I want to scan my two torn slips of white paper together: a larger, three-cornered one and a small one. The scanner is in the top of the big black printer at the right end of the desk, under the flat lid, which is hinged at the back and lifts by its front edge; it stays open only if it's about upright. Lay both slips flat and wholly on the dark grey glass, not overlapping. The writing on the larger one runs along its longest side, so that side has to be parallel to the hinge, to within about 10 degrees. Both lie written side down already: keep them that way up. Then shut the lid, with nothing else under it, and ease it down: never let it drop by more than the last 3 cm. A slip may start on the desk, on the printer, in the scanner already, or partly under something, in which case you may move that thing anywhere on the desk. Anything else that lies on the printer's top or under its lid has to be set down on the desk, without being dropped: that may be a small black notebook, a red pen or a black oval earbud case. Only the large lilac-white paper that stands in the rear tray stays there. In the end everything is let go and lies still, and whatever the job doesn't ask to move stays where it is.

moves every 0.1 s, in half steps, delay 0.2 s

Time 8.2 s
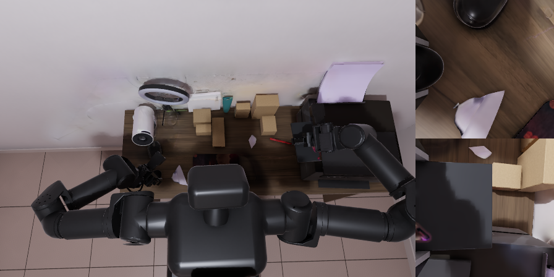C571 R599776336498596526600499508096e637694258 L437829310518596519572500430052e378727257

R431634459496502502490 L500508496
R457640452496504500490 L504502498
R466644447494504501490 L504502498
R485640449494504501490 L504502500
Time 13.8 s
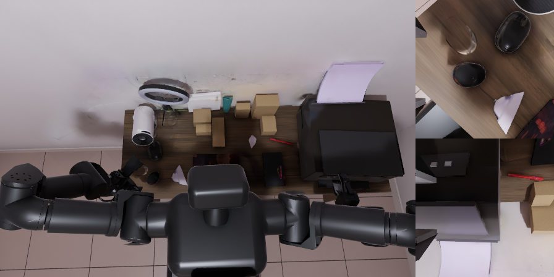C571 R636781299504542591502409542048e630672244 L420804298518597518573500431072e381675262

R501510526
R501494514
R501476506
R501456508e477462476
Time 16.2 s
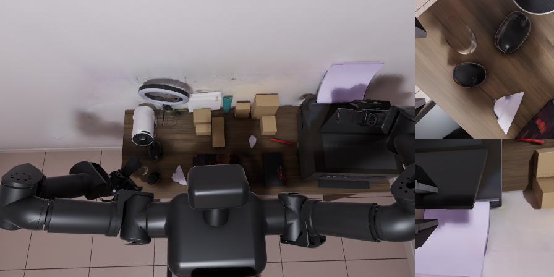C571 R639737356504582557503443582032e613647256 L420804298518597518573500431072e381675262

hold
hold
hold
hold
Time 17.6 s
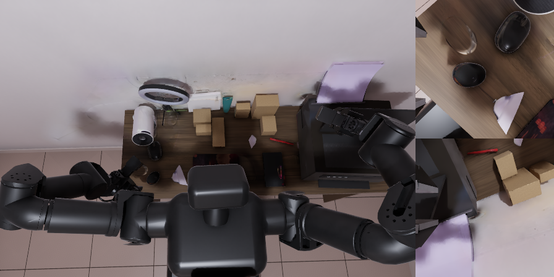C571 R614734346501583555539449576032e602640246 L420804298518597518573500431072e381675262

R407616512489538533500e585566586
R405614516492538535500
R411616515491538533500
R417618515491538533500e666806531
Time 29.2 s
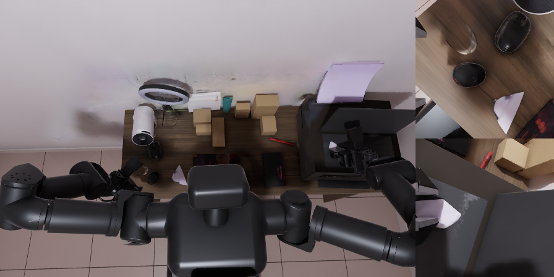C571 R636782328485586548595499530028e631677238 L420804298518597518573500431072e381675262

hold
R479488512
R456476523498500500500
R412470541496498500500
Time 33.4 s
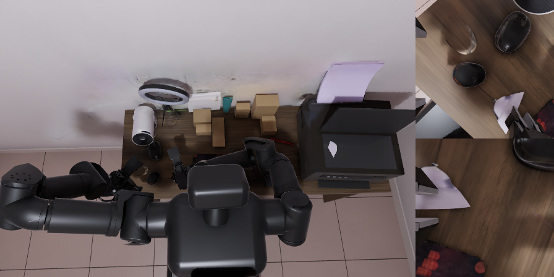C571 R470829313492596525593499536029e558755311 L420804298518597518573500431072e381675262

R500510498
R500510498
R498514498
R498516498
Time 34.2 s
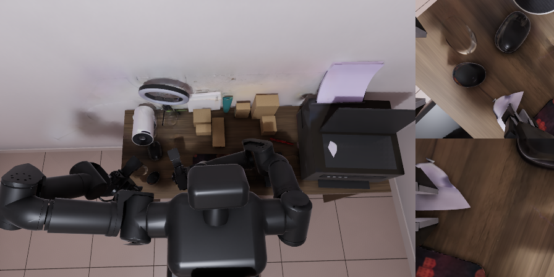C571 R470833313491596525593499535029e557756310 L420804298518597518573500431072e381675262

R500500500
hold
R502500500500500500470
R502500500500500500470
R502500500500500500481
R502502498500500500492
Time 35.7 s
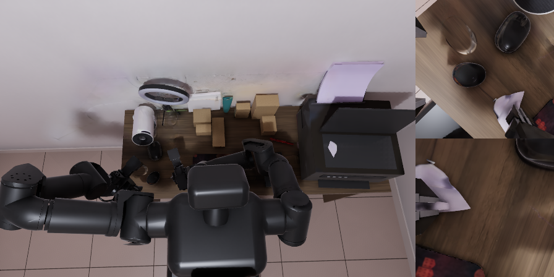C571 R470832313491596525594499535009e557756310 L420804298518597518573500431072e381675262

R492452505
R494472505
R495486507
R497494506
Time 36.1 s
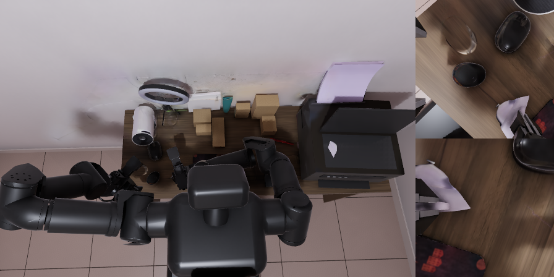C571 R470825312492597525593499536009e558755312 L420804298518597518573500431072e381675262

R496494504
R496494504
R496494502
R498496502
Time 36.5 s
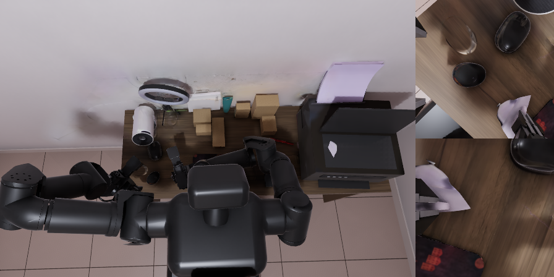C571 R470825313492596525593499536009e558754312 L420804298518597518573500431072e381675262

hold
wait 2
R515480509500504500492
R530458517500508500492
R562442532500516500492
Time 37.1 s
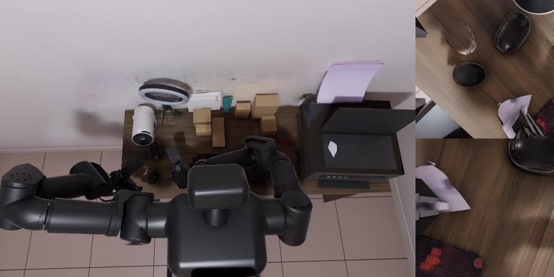C571 R470824313491596525594499535009e560754313 L420804298518597518573500431072e381675262

R586434539500522502492e583458530
R609434543500528502492e599446528
R619434542502528500492
R624440536502532498492
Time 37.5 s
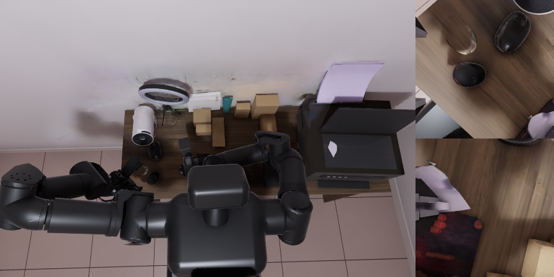C571 R484812319494597525597500522009e572748316 L420804298518597518573500431072e381675262

R624442532502536500492e600418510
R628444529502536500492
R631448525502538500492
R633452521500540500492e603430461
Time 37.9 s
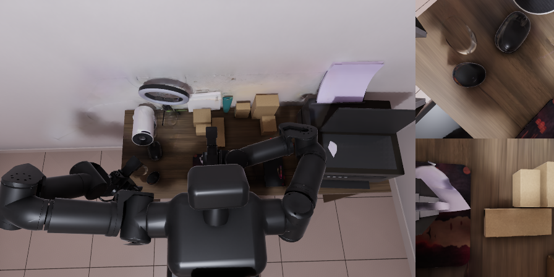C571 R509800326501596526600499498009e593735317 L420804298518597518573500431072e381675262

R632452517500540500492
R634454516502542500492
R634458510502544500492e590434420
R636460508500546500492e583432411
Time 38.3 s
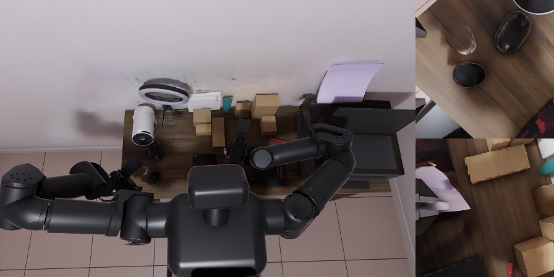C571 R535791330508596525595499470009e614722308 L420804298518597518573500431072e381675262

R638458508502544498492
R638462508502546500492
R637464502502546500492
R639466502502546500492
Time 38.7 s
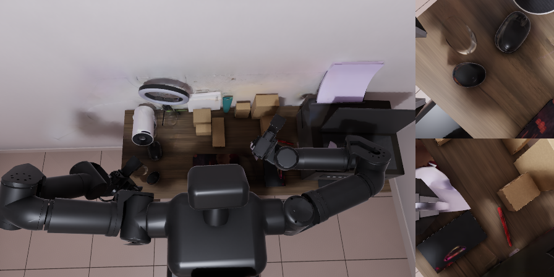C571 R563783331516597520581499442009e630711289 L420804298518597518573500431072e381675262

R639468500502544500492
R641472500502544500492
R642474495502544500492
R644478491502544500492
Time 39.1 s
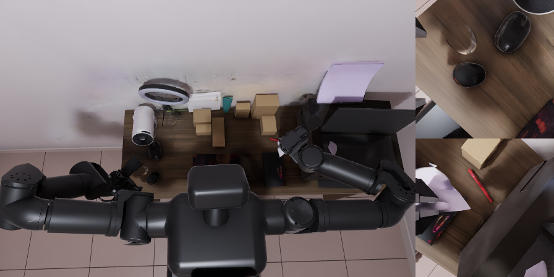C571 R590777330522597514559499420009e637706264 L420804298518597518573500431072e381675262

R644480489502544500492
R643486487502542498492
R645488483502540498492
R644498477502536500492
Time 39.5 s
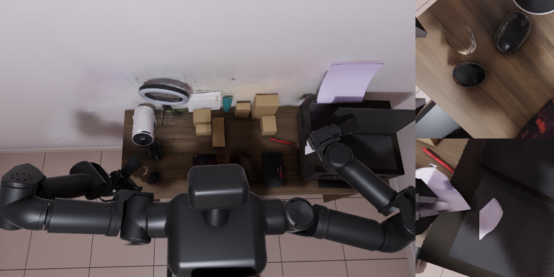C571 R618773328525597507533499406009e637704246 L420804298518597518573500431072e381675262

R644502475502534500492
R633514468500532500492
R621524467500528498492
R587534469500520498492
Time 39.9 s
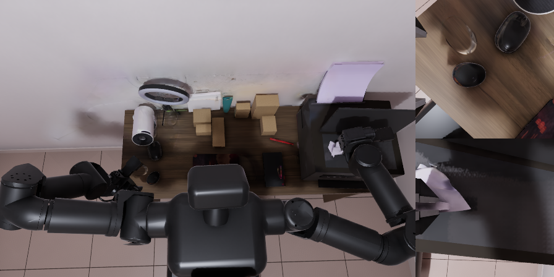C571 R646773324526596502510499400009e636703238 L420804298518597518573500431072e381675262

R557540470498514500492
R530538477498508500492
R516536482
R507522489
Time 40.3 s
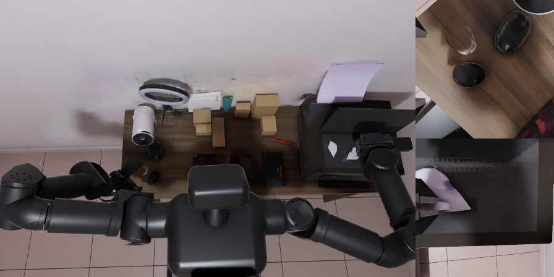C571 R662779319527596499497500400009e635704236 L420804298518597518573500431072e381675262

R505508493
R504502498
R504502498
R504502498
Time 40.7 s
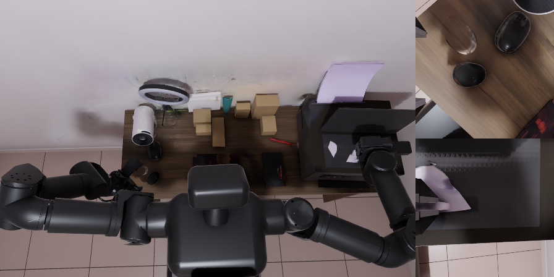C571 R663782317526596498496499400009e635704236 L420804298518597518573500431072e381675262

hold
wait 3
R500500500500502500524
R500500500500502500524
R498500500500500500519
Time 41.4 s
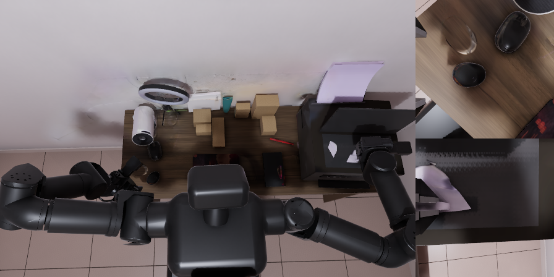C571 R663782317527596498496499400010e635704236 L420804298518597518573500431072e381675262

R498500500500500500506
hold
hold
hold
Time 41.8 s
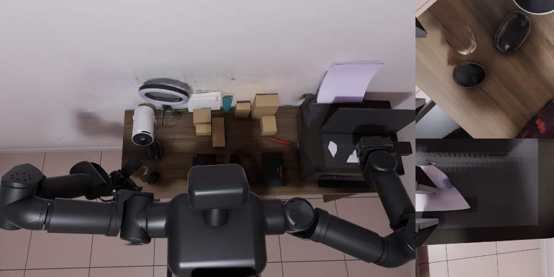C571 R663782317527596498495500400031e635704236 L420804298518597518573500431072e381675262

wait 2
R498478500498490498500
R496458500495478494500
R498440504497462488500
R496434504494452484500
R496436504494448483500
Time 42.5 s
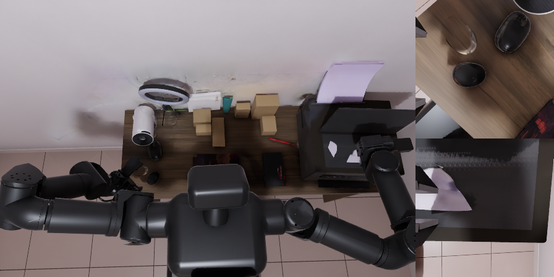C571 R662777317530595499507497400031e635703234 L420804298518597518573500431072e381675262

R495440507494446483500e492468485
R495444507492446483500e495466488
R495446507492448483500
R493448509492448483500
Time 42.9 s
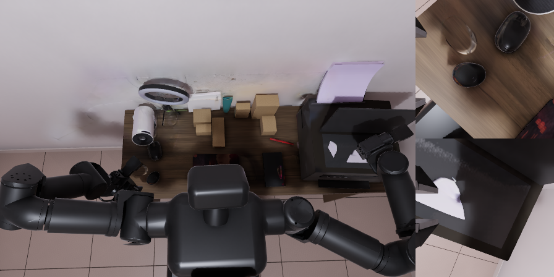C571 R661765318539592508543489410031e633699231 L420804298518597518573500431072e381675262

R493448509492446483500
R491452511494446483500
R493452511494448483500
R491452513494446484500
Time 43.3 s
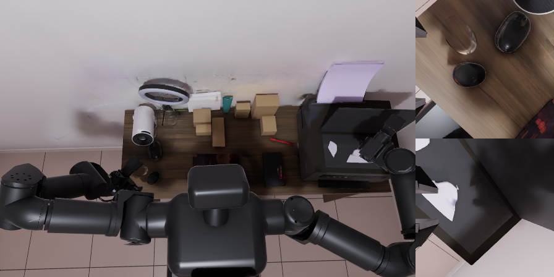C571 R659755320545587519572477435031e633696230 L420804298518597518573500431072e381675262

R490452517494446484500
R488452519494448483500
R486452520494446483500
R484454522494446484500e502514504
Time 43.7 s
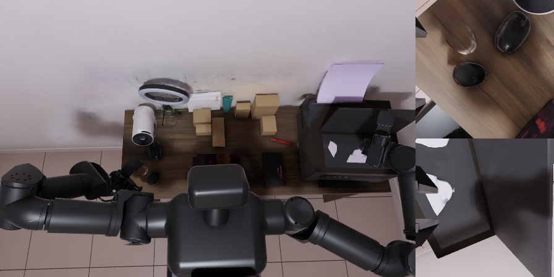C571 R657747321545583532588464469031e633696230 L420804298518597518573500431072e381675262

R482452524496446484500e497504492
R478454520494444483500
R476454519492440481500
R472454521490436477500e460416442
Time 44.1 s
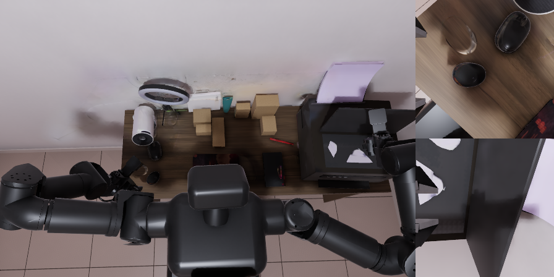C571 R655739326540580544589455503031e633697229 L420804298518597518573500431072e381675262

R470460517485432475500e456410446
R473474513484440478500
R482476516486448481500
R480474524488448483500
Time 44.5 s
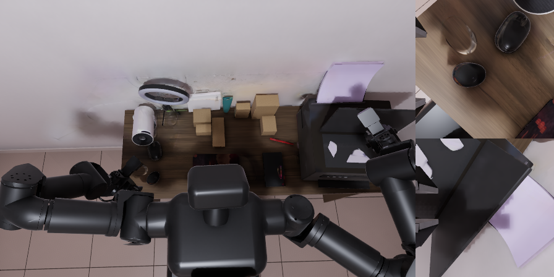C571 R649730331529578556572444541031e627686221 L420804298518597518573500431072e381675262

R483474528490448483500
R479478534492448483500
R478480540492450485500
R475488549492450485500
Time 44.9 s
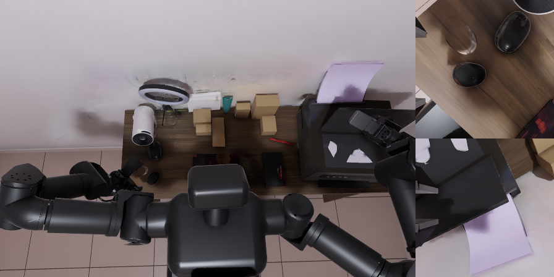C571 R644725337516579559542440569031e624679220 L420804298518597518573500431072e381675262

R477494555492452485500
R485508546493466491500
R494516539497482494500
R498512520500492498500
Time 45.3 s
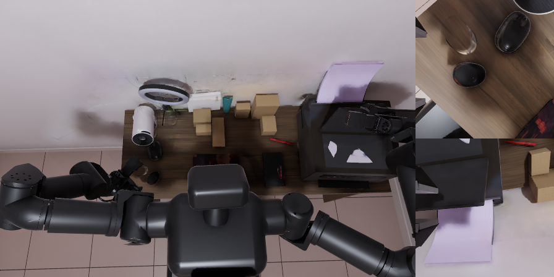C571 R638723346504581558509442581031e629680228 L420804298518597518573500431072e381675262

R499504508
R504498500
hold
hold
